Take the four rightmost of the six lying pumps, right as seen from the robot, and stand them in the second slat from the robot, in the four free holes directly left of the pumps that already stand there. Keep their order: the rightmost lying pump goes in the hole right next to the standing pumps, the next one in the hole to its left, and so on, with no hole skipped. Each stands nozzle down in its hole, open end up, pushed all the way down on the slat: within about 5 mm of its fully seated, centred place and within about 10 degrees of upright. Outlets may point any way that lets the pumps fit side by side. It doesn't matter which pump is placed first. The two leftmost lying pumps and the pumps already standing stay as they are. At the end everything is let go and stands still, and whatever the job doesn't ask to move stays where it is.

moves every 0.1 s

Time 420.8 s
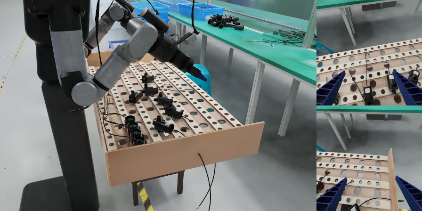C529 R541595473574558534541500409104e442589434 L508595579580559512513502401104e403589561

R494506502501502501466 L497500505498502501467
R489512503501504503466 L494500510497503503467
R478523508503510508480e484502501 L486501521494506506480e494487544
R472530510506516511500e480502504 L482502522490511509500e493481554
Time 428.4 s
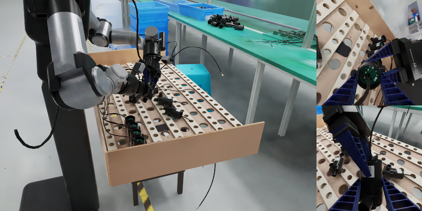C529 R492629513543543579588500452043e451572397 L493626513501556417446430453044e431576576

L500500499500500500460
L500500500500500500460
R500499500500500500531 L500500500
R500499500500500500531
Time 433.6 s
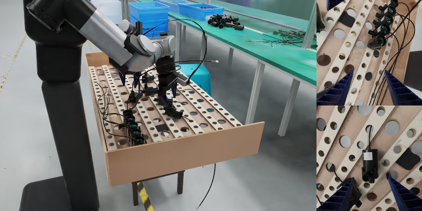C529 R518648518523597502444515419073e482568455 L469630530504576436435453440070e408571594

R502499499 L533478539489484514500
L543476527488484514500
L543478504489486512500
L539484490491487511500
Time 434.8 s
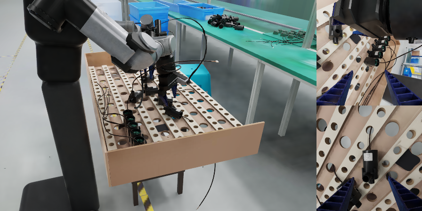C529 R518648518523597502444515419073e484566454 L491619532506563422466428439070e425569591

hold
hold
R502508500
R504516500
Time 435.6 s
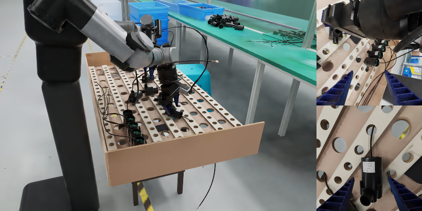C529 R522661518524597501445515418073e481567461 L491619532506563422466428439070e425569591

R503513498
R501508499
R500504500500499500460
R499501500500500500460e504495500
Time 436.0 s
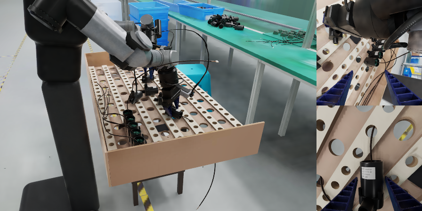C529 R522664518524597501445515418051e480567464 L491619532506563422466428439070e425569591

R499501500500500500460e505495500
R502500498499499499460
R502491499500499499460
R502483498500498498460 L500499499
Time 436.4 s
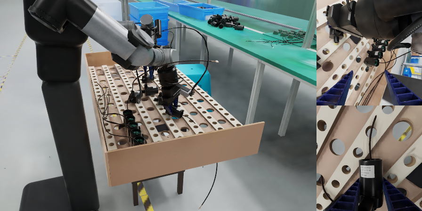C529 R523662518525597501446515417043e482565461 L491619532506563422466428439070e425569590

R499476497501490493490 L501498498499502499500
R496473496501482488490 L502498497499503498500
R491476492501478487490 L502498496499502498500
R488477492502477487490 L501498496499502497500
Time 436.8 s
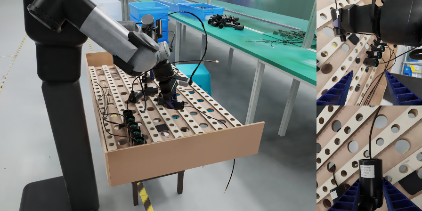C529 R523650515541590511472524407043e486565445 L491618531504562421463428441070e427569590

R485480487502478486490 L501499496498503497500
R483482487502478486490 L502499495498503497500
R478486486501477487490 L502500496499502498500
R477487486501477487490 L501500496499502498500
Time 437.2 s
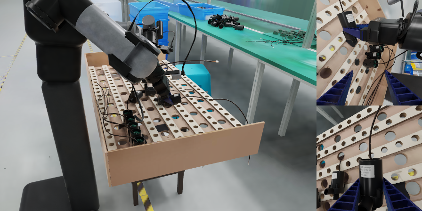C529 R519641510555578529509528405043e486563428 L492618529504560420458428445070e427569589

R473490488501478488490 L501501496499503498500
R471491489501478487490e487500465 L501501496498503497500
R469492493501478487490e485501468 L501501496498502497500
R468494495500479488490 L500501496499502498500
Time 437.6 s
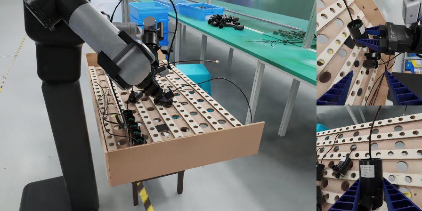C529 R510635507559564549546523414043e482562414 L492619527503558419453429448070e429570587

R469494500501479488490 L500502496499502498500
R469495502501479488490 L501502496499502498500
R470495505500478487490 L501502497499502498500
R471495508500478487490 L501502497499502498500
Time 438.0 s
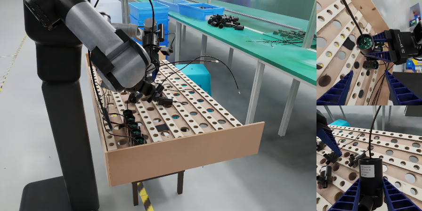C529 R499630511553550568575511434043e479561407 L492620526502557418449430450070e429570586

R475497510500481489490 L500501498
R479500510500484491490e494502495 L500500498499501499500
R487502509500490494490e496504499
R494504508500495497490
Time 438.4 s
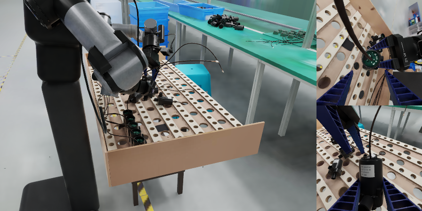C529 R493629516545543578587501450043e477561406 L492620525501556417448430452070e430570586

R496503506499497499490
R497503501
R497503499
R496503500
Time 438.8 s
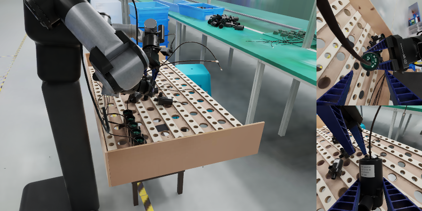C529 R493629517544543579588499452043e478562407 L492620525501556417448430452070e430570586

R496503500
R497503500
R498501499
R499501500
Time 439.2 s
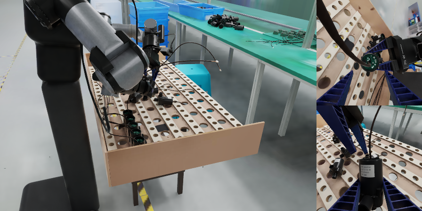C529 R492629517543544579588499452043e478562407 L492620525501556417448430452070e430570586

hold
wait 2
L500504493
L501508485500501499500
L500513479
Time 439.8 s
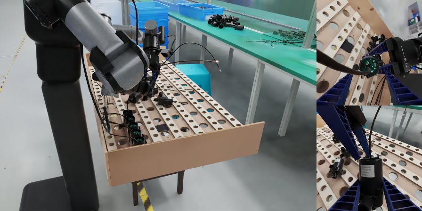C529 R492629517543544579588500452043e478562407 L493622521501556417447430452070e430571584

L499515478501501499500
L499511485
L499506492
L499503497500500500460
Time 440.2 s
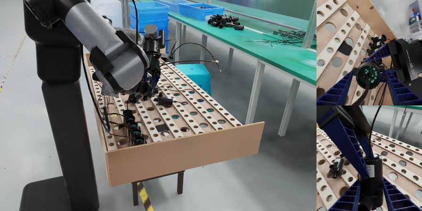C529 R492629517543544579588500452043e478562407 L493625516501556417445431452063e431573581

L499502499500500500460
L499502499500500500460
L499501499500500500460
L499501499500500500460
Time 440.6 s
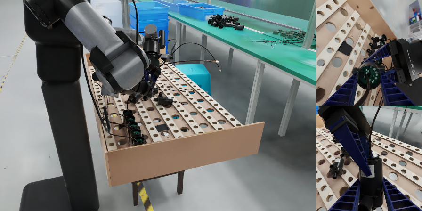C529 R492630517543544579588500452043e478562407 L493625516501556417445431452044e431573581

L499501499500500500460
R500499500501500500531
R500499500501500500531
R496496492500500500525
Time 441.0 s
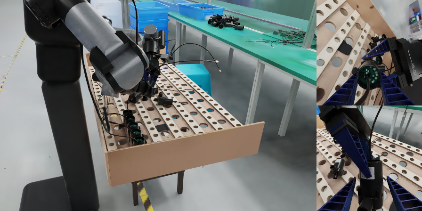C529 R492629516543543579588500452069e477561406 L492626516501556417445431452044e430573581

R492493484500500500507
R483484467
R476477454
R496486447 L497496501502501498490
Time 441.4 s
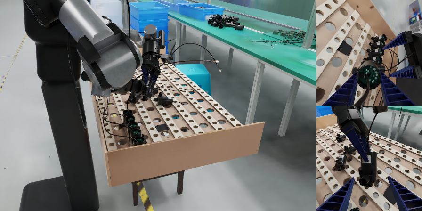C529 R486622502543543580588500452073e474552395 L492625516501557418445432452044e430573582

R519496445 L493492503505503496490
R536506454493506504500 L483493500511507491490
R541512467488512509500 L475496494515511487490
R539505486488515511500e519484509 L470499488516513485490
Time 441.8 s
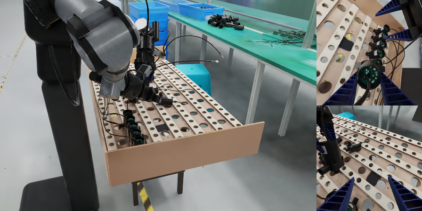C529 R500626484547557568581503441073e475539389 L485624515502570429431450448044e425573586

R536505493486516512500e526488519 L470503488517513485490
R533504507485517514500 L469507488518513485490
R533503516484518515500 L470509488518513484490e488506498
R522500525485517514500e541501559 L471514487517514485490e490509493
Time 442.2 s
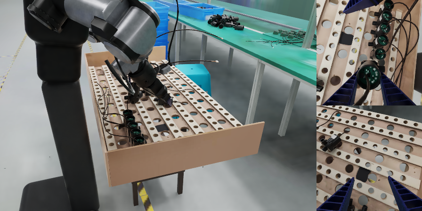C529 R511629484546579541563504422073e487536401 L474628511510586450413483453044e419574587

R514496531486516511500e535504563 L473518486517513486490
R506492529492509506500 L475530488511509491490
R503493520497505502500 L475539488505506496490
R502498507498503501500 L484535496503502499490
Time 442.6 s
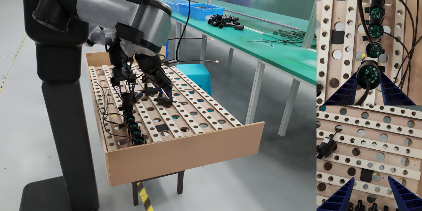C529 R512628493542587526552500415073e496538418 L465640507517591461407501462044e414578584

R502499504 L492524498
R503499500 L499514501
L498509501
L500504500
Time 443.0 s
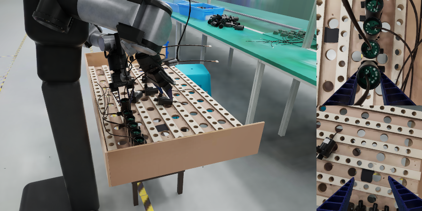C529 R512628494542587526552500415073e497538420 L464645507516591461407501462044e412579583

hold
hold
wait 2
L499504500
L499508500
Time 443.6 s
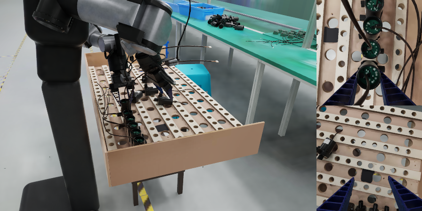C529 R513627494542587526552500415073e497538420 L464646507517591461407501462044e412579582

L498510500
L499511500
L499511500
L499512500
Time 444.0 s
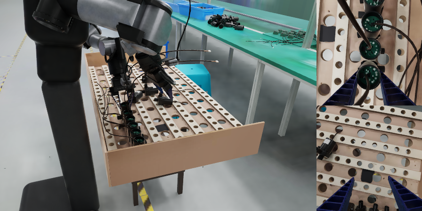C529 R513627494542587526552500415073e497538420 L464651507516591461407501463044e411580582

L499510500
L499508500
L500505500
L499503500
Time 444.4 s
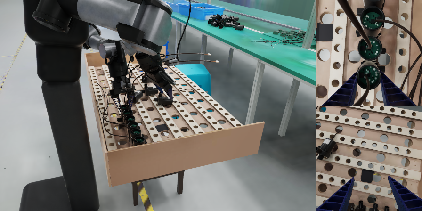C529 R513627494542587526552500415073e497538420 L464653507516591461407501462044e411581581

L499501500500500500521
L499500500500500500521
L500499501500500500518
L499498502
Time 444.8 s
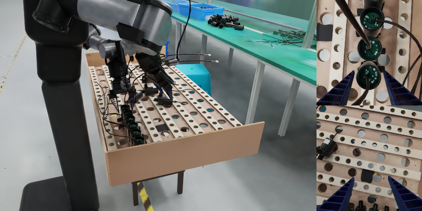C529 R513627494542587526552500415073e497538420 L463653506516591461407501463064e410580581

L498490506500500500507
L496483509500500500506
L497477513500490501500
L497475517500480501500
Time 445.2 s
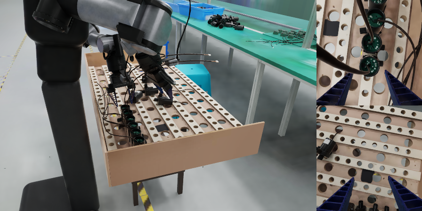C529 R513627494543587526552500415073e497538419 L462646511520591463412500453070e408579584

L499481518499476501500
L499487518499473502500
L500491520500472502500
L500492518499472501500
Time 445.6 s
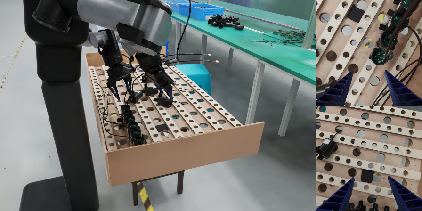C529 R513627494543587526552500415073e497538419 L463641519531591473437498422070e398581582

L501494520499472501500e475508483
L501495520499472502500
L502497521499472502500
L502498521500472501500
